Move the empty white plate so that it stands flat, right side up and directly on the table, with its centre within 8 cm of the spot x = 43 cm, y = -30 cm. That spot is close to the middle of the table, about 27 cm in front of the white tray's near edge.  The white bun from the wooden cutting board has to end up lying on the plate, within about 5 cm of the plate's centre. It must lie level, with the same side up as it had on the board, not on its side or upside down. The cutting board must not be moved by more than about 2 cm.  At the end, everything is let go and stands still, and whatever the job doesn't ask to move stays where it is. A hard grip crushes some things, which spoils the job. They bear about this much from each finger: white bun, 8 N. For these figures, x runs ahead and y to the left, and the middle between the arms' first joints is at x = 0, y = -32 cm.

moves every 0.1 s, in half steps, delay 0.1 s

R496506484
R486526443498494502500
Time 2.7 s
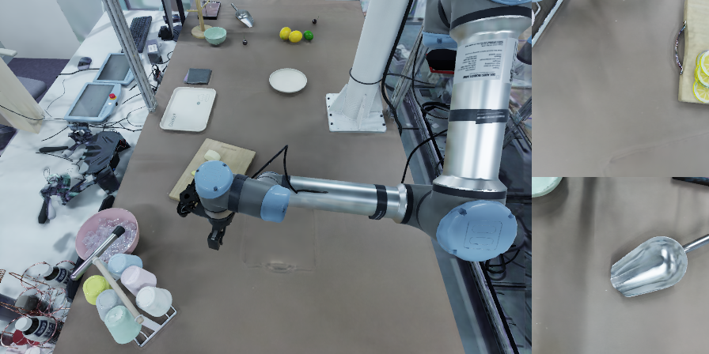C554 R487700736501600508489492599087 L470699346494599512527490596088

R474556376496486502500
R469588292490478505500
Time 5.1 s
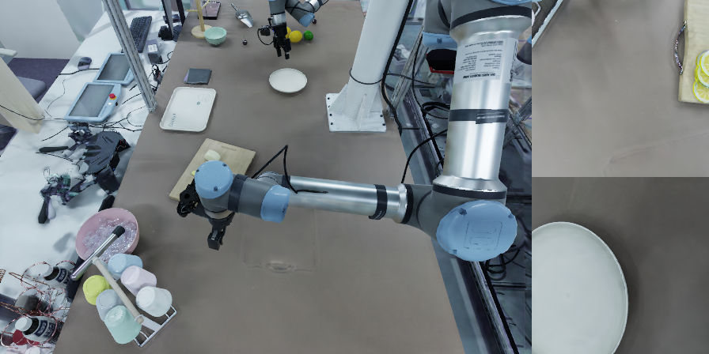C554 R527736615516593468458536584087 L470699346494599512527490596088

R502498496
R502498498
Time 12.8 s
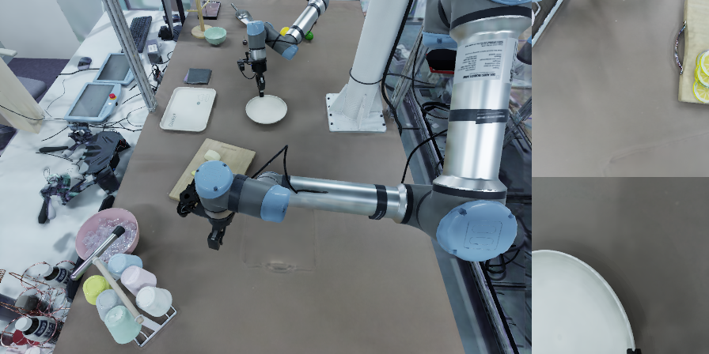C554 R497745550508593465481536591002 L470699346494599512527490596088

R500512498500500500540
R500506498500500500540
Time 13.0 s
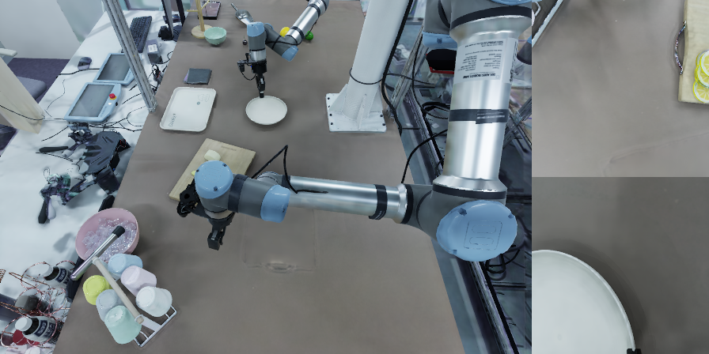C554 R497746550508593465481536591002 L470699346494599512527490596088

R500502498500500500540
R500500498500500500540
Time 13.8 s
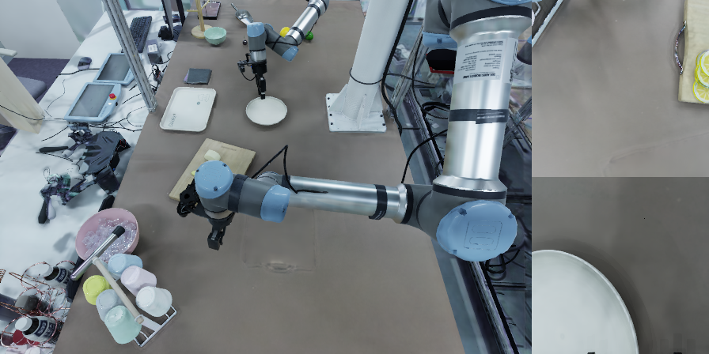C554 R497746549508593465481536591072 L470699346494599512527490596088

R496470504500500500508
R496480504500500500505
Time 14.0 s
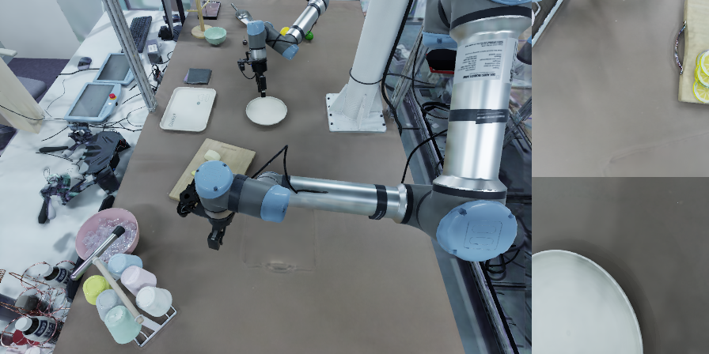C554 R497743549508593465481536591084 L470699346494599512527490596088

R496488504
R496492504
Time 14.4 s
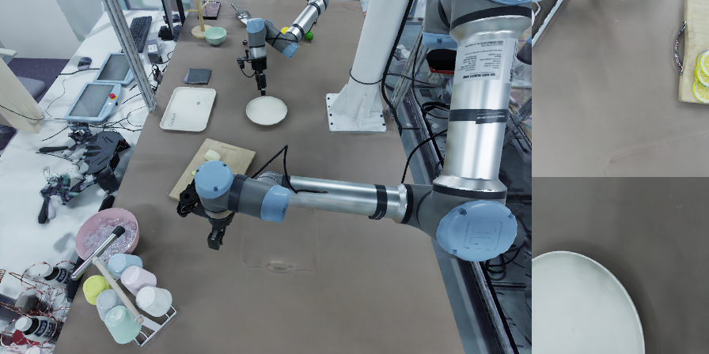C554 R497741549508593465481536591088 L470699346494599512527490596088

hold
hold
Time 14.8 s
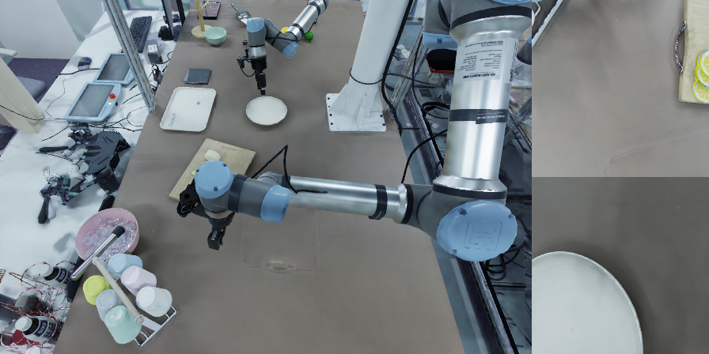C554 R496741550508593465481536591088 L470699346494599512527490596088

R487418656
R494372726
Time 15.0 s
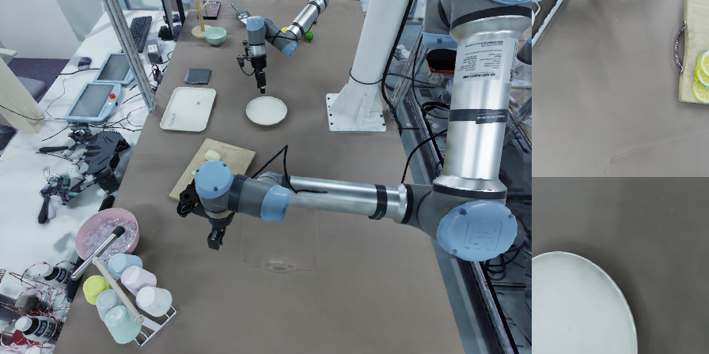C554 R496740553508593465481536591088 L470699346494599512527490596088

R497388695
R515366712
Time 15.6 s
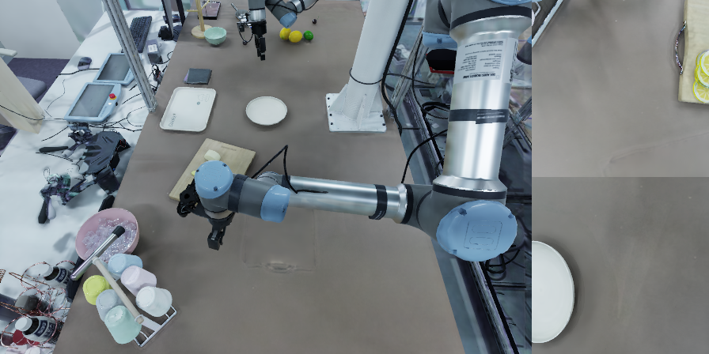C554 R497717589508593465481536591088 L470699346494599512527490596088

R512470539
R506486518
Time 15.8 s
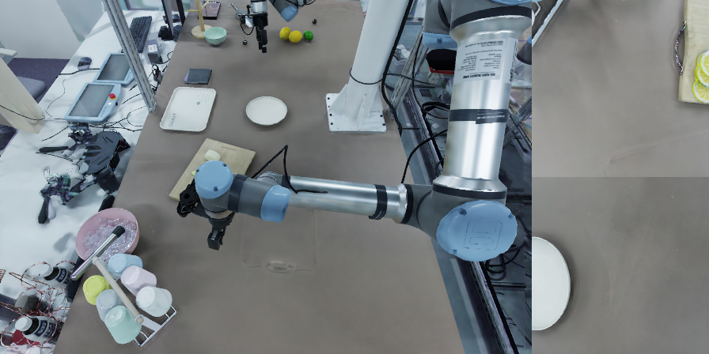C554 R499713595508593465481536591088 L470699346494599512527490596088

R503494508
hold
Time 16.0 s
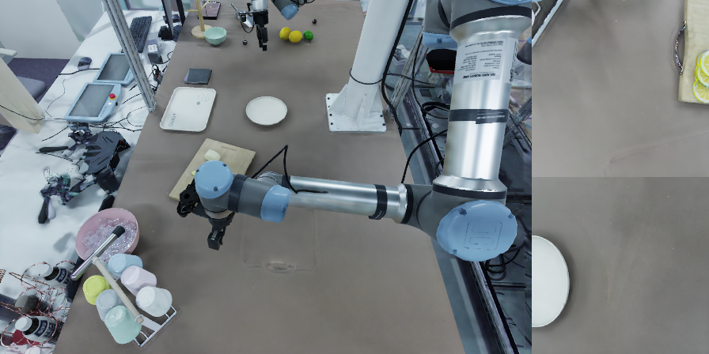C554 R499712596508593465481536591088 L470699346494599512527490596088

hold
hold
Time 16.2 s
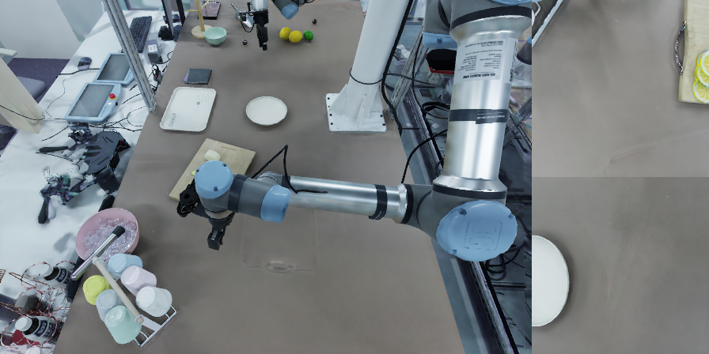C554 R499712596508593465481536591088 L470699346494599512527490596088

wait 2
L486508519498502498500
L449532573494508497500
L403570660487516493500
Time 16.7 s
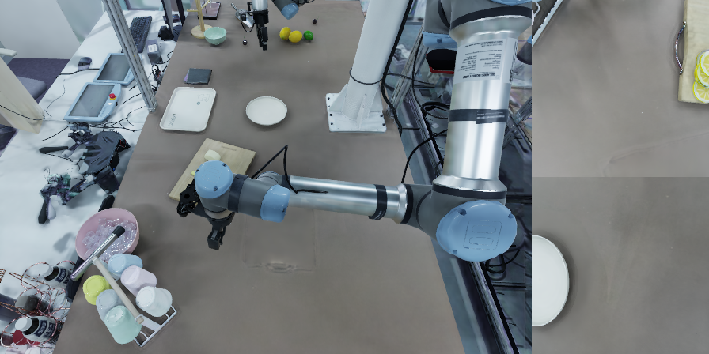C554 R499712596508593465481536591088 L470699347495599512527490596088

L368612768481524492500
L387598742483520494500
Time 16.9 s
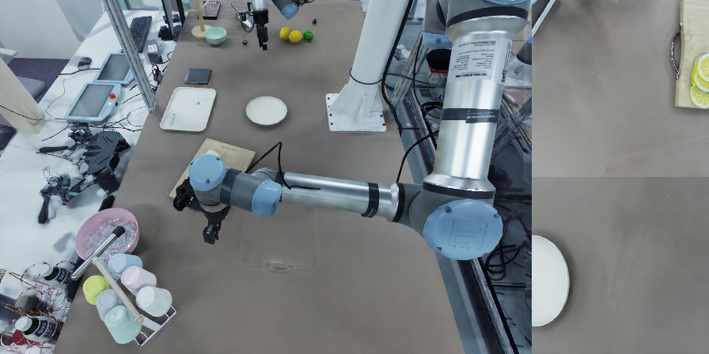C554 R499712596508593465481536591088 L465702354496599510530492595088

L420576689489516495500
L427594754490518497500
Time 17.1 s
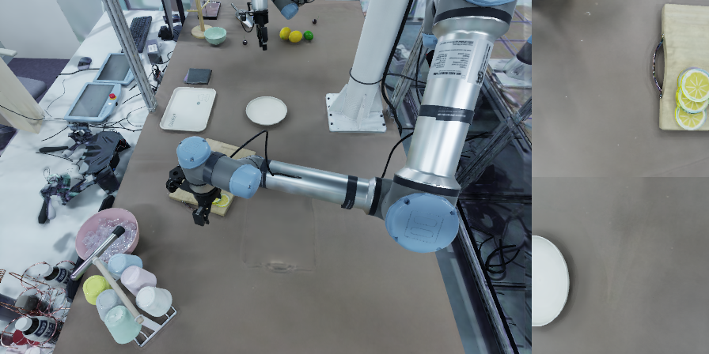C554 R499712596508593465481536591088 L457709370498600506534495594088

L449574698492514499500
L451604800492520499500
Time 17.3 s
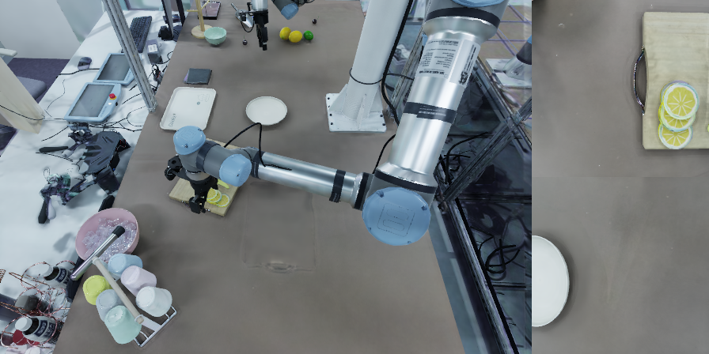C554 R499712596508593465481536591088 L453714382499600504537496593088

L468582742494516499500
L485600811494520499500
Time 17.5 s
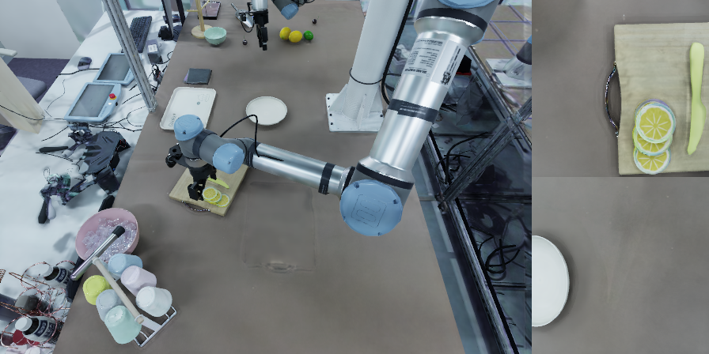C554 R499712596508593465481536591088 L449719397500600502540498591088

L496576742496514498500
L513580768498516500500
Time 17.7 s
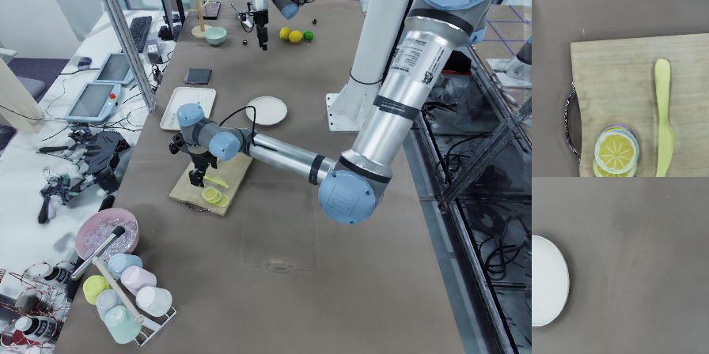C554 R499712596508593465481536591088 L448725414500600501544499590088

L516556697498510500500
L519548673500510500500
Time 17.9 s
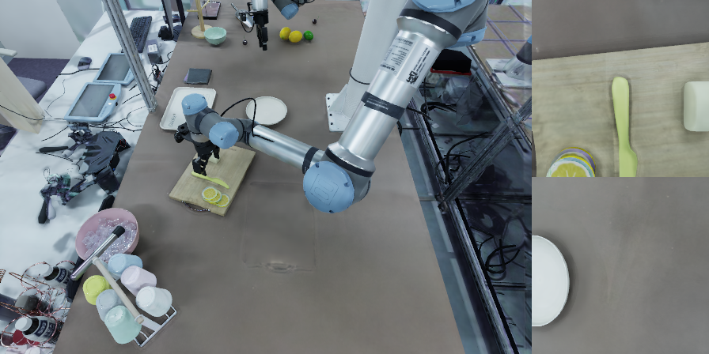C554 R499712596508593465481536591088 L448729429500600500547500588088

L516530617500506500500
L509520575
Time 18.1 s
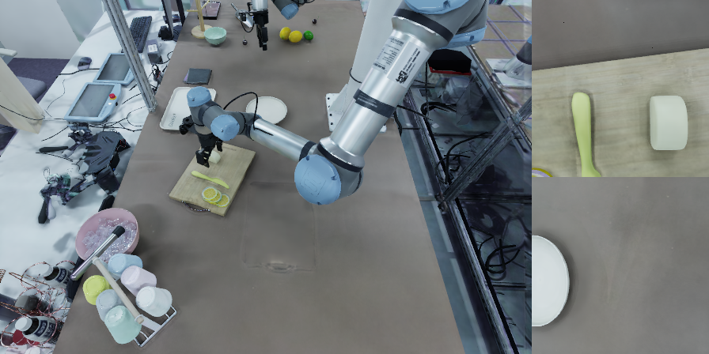C554 R499712596508593465481536591088 L449732440500600500548500588088

L506510542
L502506522
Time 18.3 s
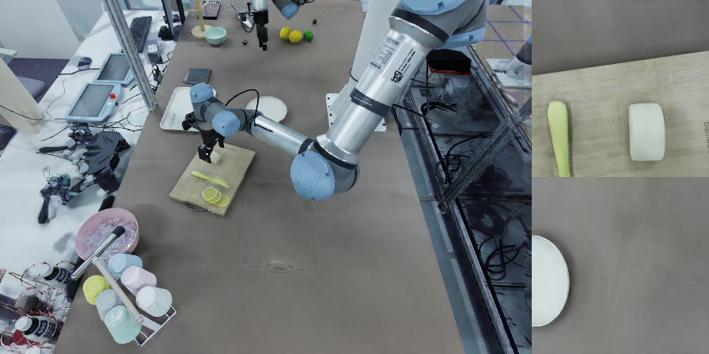C554 R499712596508593465481536591088 L450734445500600500549500587088

L501502510
L501500506
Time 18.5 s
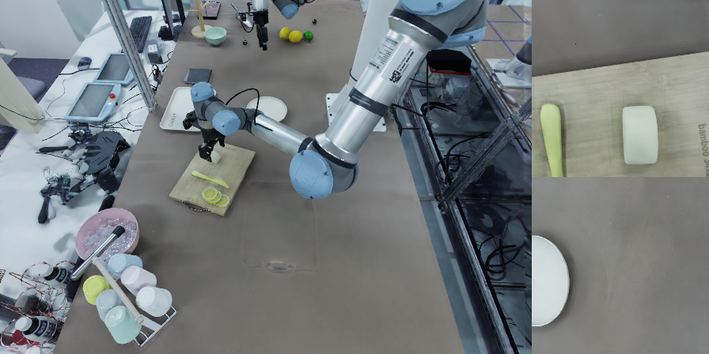C554 R499712596508593465481536591088 L450734446500600500549500587088

hold
hold
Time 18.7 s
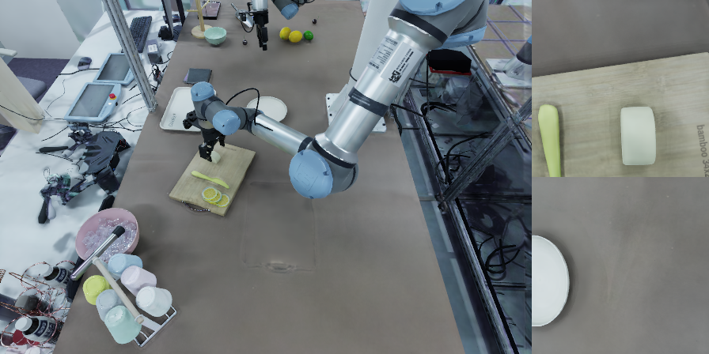C554 R499712596508593465481536591088 L450734447500600500549500587088

hold
hold
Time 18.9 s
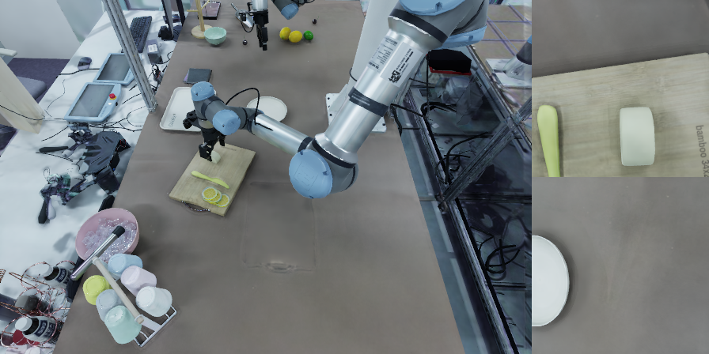C554 R499712596508593465481536591088 L450734447500600500550500587088

hold
L494508505500500500474
L487518511500498500474
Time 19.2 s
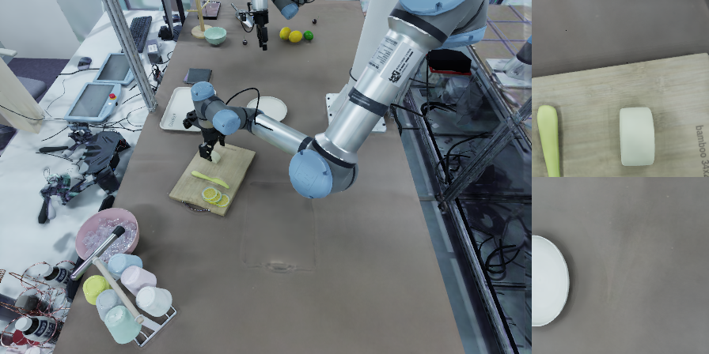C554 R499712596508593465481536591088 L450734447500600500550500587088

L481526516500496500474
L478532520
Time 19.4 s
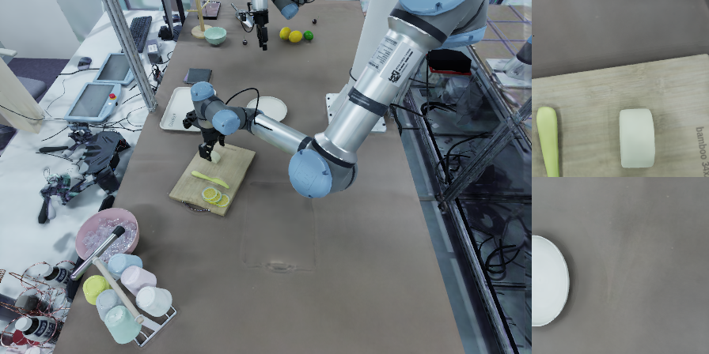C554 R499712596508593465481536591088 L450735448500600500549500587082

L476534522500496500486
L482526518
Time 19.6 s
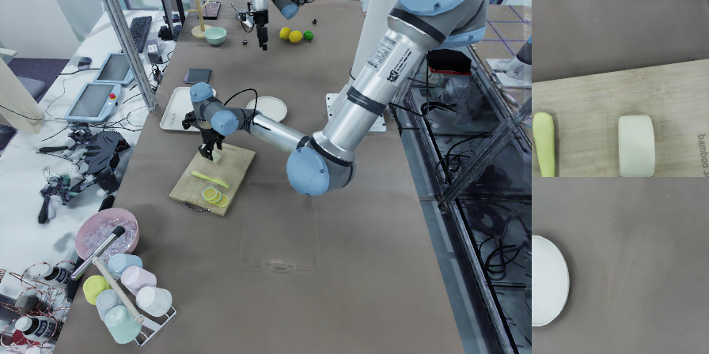C554 R499712596508593465481536591088 L449737449500600500549500587062

L483530516
L485532514
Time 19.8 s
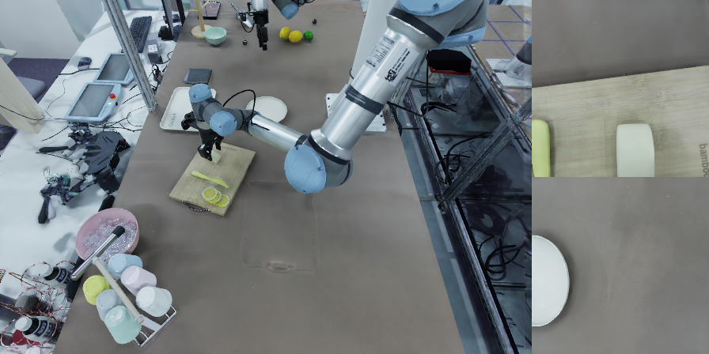C554 R499712596508593465481536591088 L447739450500600500548500588062

L487534511500498500500
L487534511
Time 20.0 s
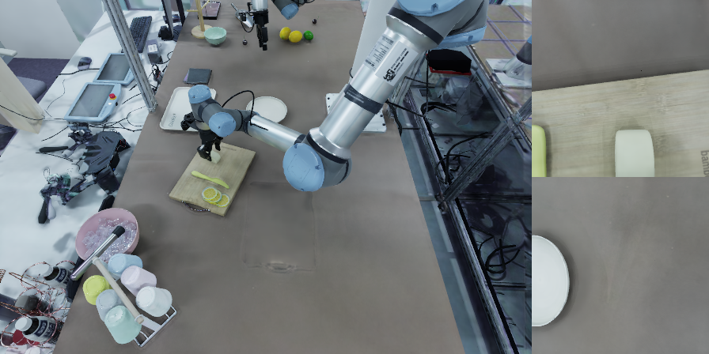C554 R499712596508593465481536591088 L446740451500600500548500588062

L491528509
L493528507
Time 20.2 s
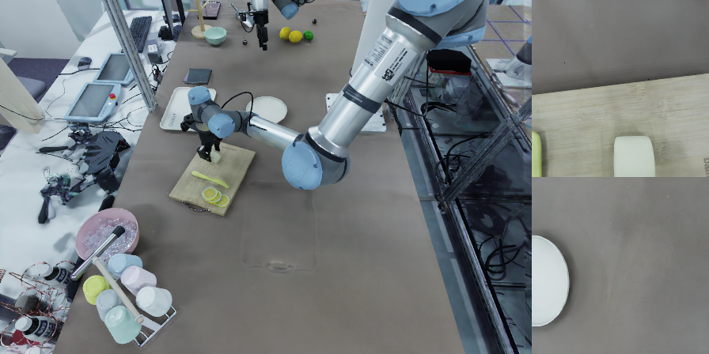C554 R499712596508593465481536591088 L446742452500600500547500588062

L494526505
L496520502
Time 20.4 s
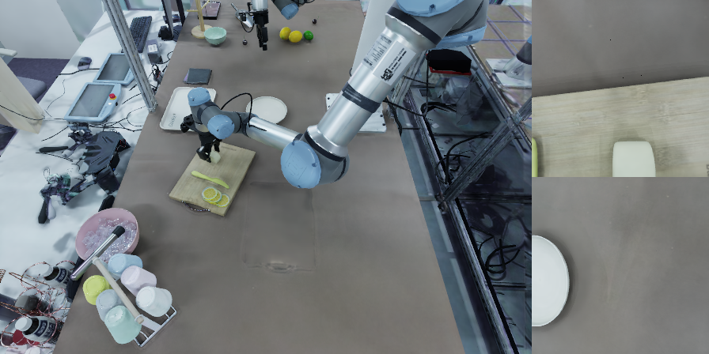C554 R499712596508593465481536591088 L445744452500600500547500588062

L498514502500500500467
L500508502500500500467
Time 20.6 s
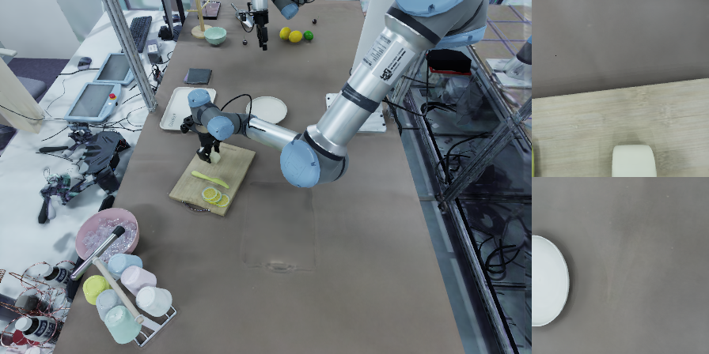C554 R499712596508593465481536591088 L445745452500600500547500588062

L500504500500500500467
hold
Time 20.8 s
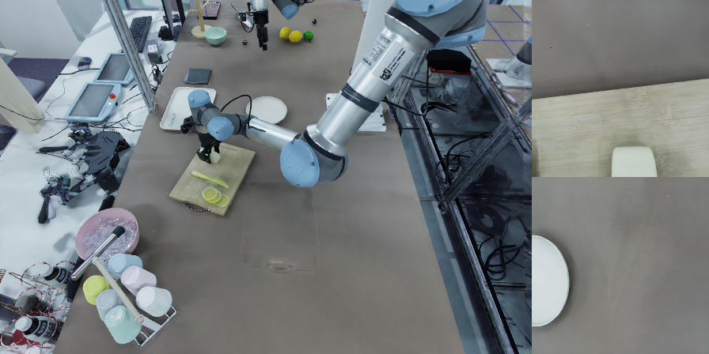C554 R499712596508593465481536591088 L445746452500600500547500588056

L500500500500500500479
L500498500500500500495
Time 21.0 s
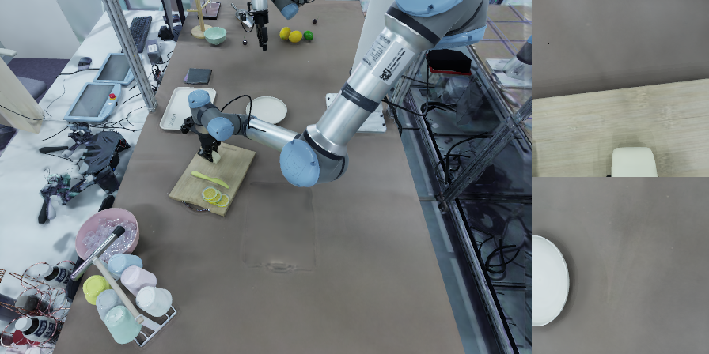C554 R499712596508593465481536591088 L445746452500600500547500588032

L500486500
L500474500
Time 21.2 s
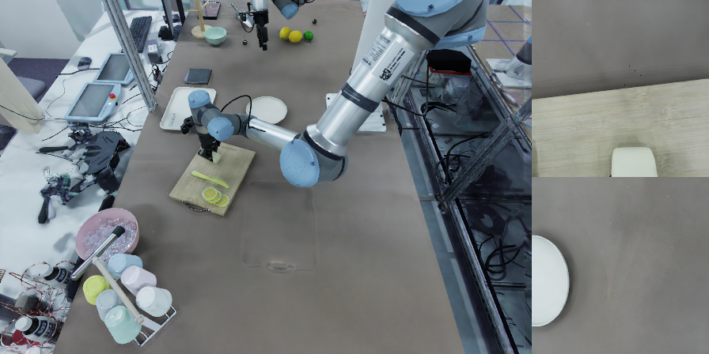C554 R499712596508593465481536591088 L445746452500600500547500588029

L500462500
L500454498
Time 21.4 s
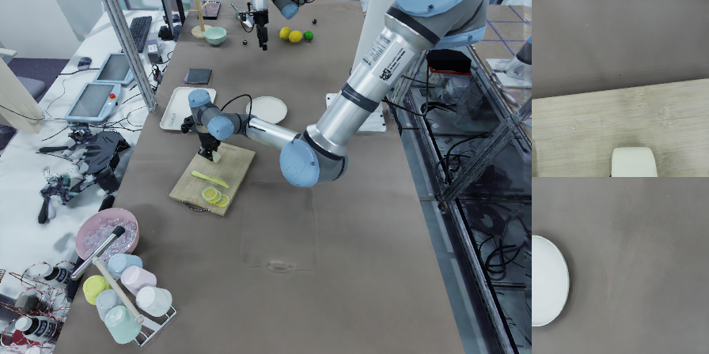C554 R499712596508593465481536591088 L445745453500600500547500588029

L499454494
L499464494
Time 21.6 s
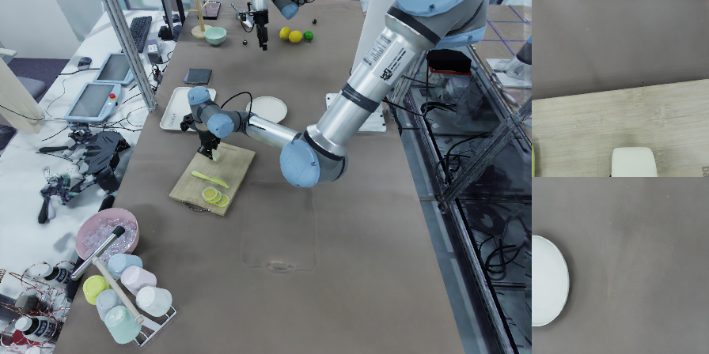C554 R499712596508593465481536591088 L445742453500600500547500588029

L499474494
L499484494
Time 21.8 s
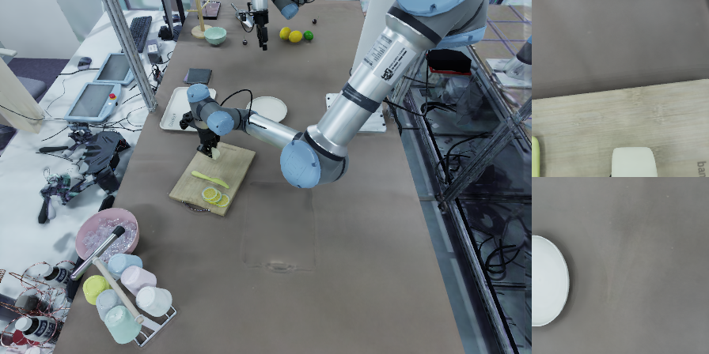C554 R499712596508593465481536591088 L445740453500600500547500588029

L500492496
L500496496
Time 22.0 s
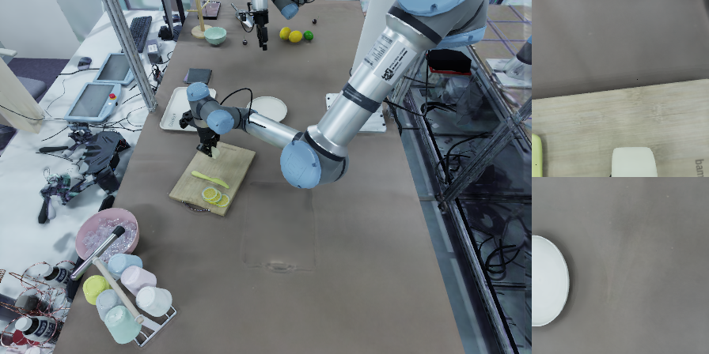C554 R499712596508593465481536591088 L445739453500600500547500588029

L500498496
L500498496
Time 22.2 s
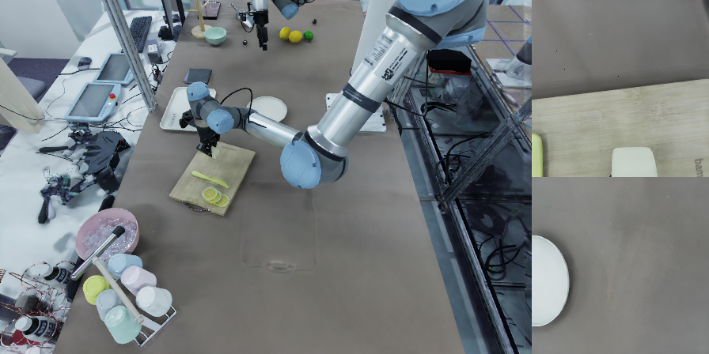C554 R499712596508593465481536591088 L445739453500600500547500588029

L500498496
hold
hold
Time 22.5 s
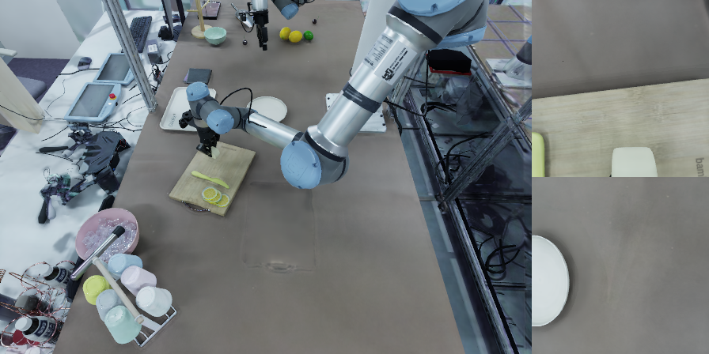C554 R499712596508593465481536591088 L445739452500600500547500588029

hold
hold
